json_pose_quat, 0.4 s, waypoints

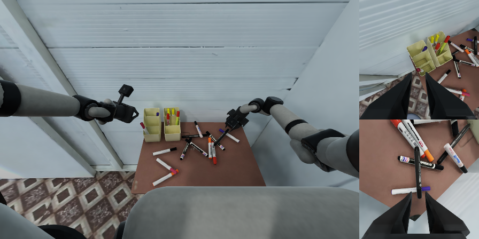R 555 -213 80, -3 29 -96, 71 68 18, 30. L 519 269 225, 64 -30 -71, -43 -90 0, 29. Base. Camera 63 58 654, 70 0 -72, 0 -100 0
{"right": {"position": [0.555, -0.213, 0.080], "rotation": [0.072, -0.376, -0.915, -0.130], "gripper": 0.030}, "left": {"position": [0.519, 0.269, 0.225], "rotation": [0.082, 0.901, -0.205, 0.374], "gripper": 0.029}, "base": [0.000, 0.000, 0.000]}

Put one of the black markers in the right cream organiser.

{"right": {"position": [0.556, -0.212, 0.071], "rotation": [0.063, -0.362, -0.924, -0.108], "gripper": 0.031}, "left": {"position": [0.519, 0.270, 0.225], "rotation": [0.083, 0.898, -0.205, 0.379], "gripper": 0.030}, "base": [0.000, 0.000, -0.001]}
